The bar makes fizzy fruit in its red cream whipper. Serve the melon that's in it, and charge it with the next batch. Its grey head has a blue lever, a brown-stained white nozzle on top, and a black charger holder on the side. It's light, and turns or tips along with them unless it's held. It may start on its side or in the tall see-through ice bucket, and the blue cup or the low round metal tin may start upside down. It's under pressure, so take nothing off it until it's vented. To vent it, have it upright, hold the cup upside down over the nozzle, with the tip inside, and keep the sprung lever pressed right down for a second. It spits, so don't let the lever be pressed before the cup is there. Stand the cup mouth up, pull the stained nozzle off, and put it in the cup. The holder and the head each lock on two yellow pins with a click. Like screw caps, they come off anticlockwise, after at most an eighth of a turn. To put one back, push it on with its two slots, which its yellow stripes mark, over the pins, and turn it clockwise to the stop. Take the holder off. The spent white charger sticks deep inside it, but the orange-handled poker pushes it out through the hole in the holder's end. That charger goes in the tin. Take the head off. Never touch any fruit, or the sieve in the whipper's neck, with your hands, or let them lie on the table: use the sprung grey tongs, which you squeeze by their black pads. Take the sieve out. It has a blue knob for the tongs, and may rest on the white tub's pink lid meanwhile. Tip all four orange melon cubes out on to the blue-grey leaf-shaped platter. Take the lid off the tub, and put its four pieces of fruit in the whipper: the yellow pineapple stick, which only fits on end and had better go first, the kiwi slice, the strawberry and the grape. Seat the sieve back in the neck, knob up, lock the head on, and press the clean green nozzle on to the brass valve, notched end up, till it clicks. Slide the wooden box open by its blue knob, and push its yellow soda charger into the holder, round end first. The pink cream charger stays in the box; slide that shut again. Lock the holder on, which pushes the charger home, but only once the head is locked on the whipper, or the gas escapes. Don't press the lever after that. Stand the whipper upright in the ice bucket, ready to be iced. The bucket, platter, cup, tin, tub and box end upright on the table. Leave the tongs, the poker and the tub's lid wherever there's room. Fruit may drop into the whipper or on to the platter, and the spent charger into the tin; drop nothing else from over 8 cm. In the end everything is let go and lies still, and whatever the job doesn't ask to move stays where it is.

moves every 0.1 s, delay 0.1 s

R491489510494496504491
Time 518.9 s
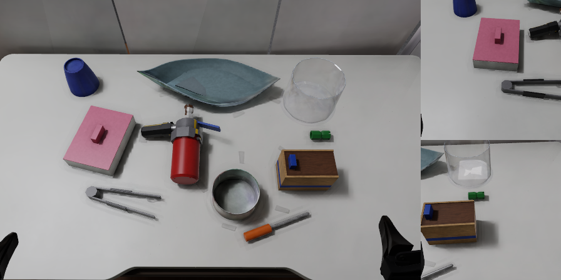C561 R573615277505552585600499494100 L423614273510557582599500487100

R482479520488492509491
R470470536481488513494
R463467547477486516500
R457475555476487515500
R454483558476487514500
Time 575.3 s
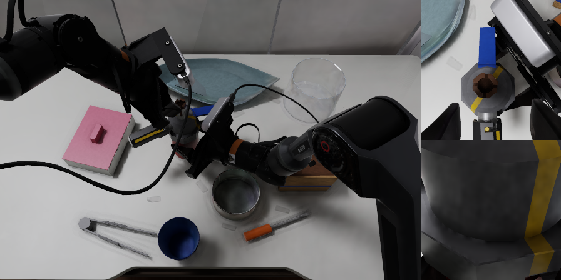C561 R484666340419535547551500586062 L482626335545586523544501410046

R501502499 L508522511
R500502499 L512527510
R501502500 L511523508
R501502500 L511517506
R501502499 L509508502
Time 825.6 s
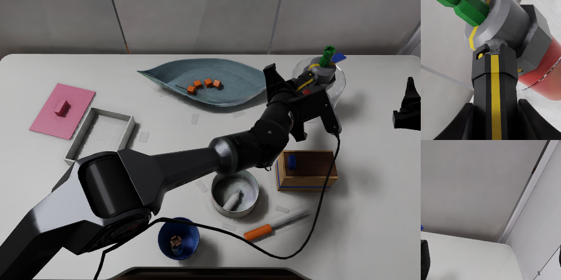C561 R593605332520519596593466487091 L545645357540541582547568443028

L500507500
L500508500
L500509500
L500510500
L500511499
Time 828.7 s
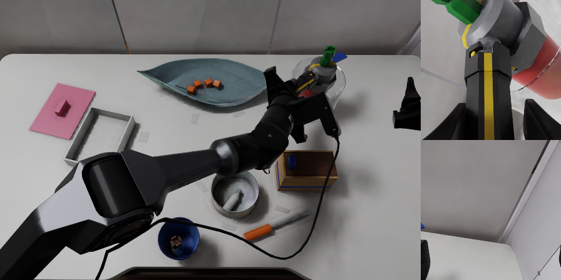C561 R593605332520519596593466487091 L546646358541540582547568443035

L500494500500500499521
L500494500500500499521
L500495500501500499511
L499494501
L499494501
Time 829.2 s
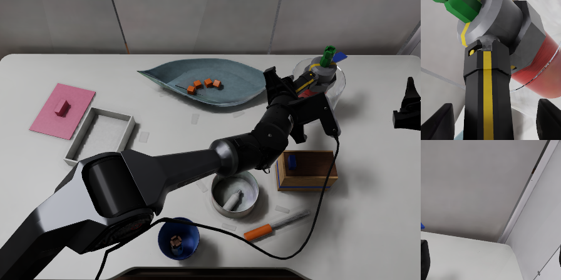C561 R593605332520519596593466487091 L546647357541541581547567443055

L500493501
L500494501
L500496501
L496494493
L492492485
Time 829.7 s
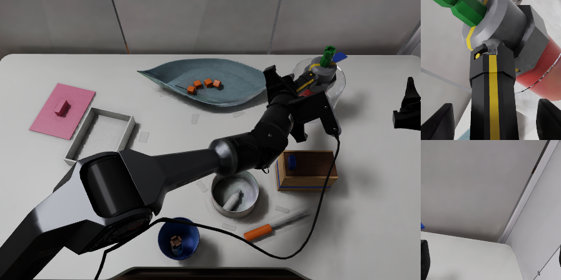C561 R593605332520519596593466487091 L545645357541540582547567443055

L486485477499499500500
L482480474
L465474482499494499500
L450470492499491498500
L436468503498487497500
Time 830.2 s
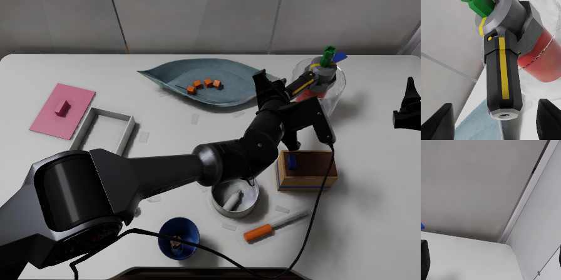C561 R593605332520519596593466487091 L536637348540542582549566442055

L428468509497485497500
L422468514497484496500
L420469514496483496500
L421470512495484496500
L423470511495484497500
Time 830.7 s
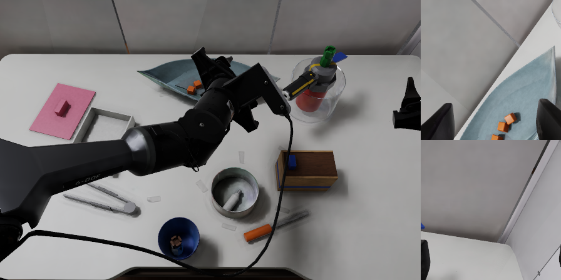C561 R593605332520519596593466487091 L507621351527543586563560450055

L423470510495485497500
L424471509495485498500
L424471508495486498500
L425472508494486497500
L431475507495487498500
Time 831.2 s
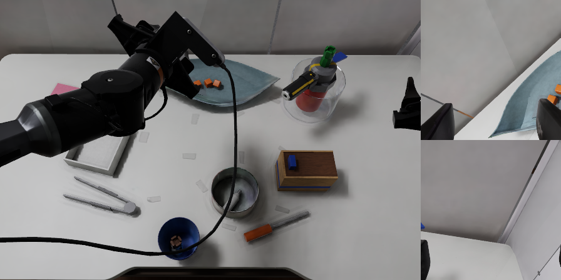C561 R593605332520519596593466487091 L476606355512546588575554462055

L438478506495489498500
L461488504496493499500
L481496502497496500500
L495500501
hold
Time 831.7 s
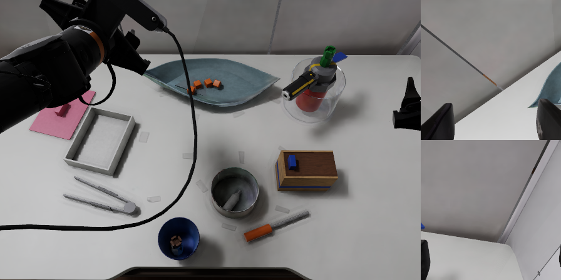C561 R593605332520519596593466487091 L460601356503550587580551468055

L500499502
L500499502
hold
hold
L500502501
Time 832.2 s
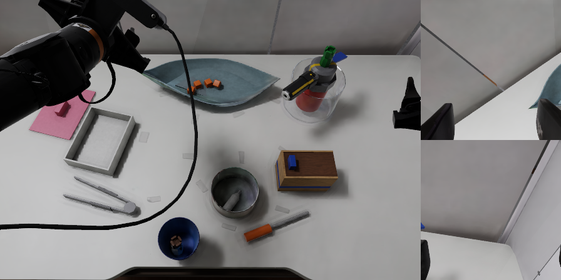C561 R593605332520519596593466487092 L460600357503549587580551468055

L500503501
L500502501
hold
hold
hold
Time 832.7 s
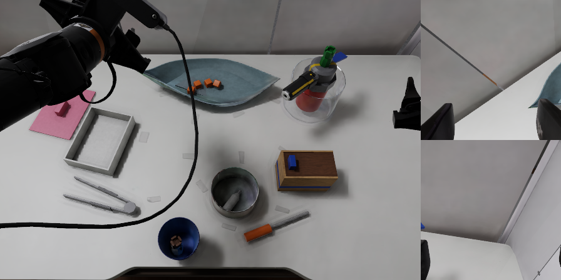C561 R593605332520519596593466487092 L460600357503550587580551468055

hold
hold
hold
hold
hold
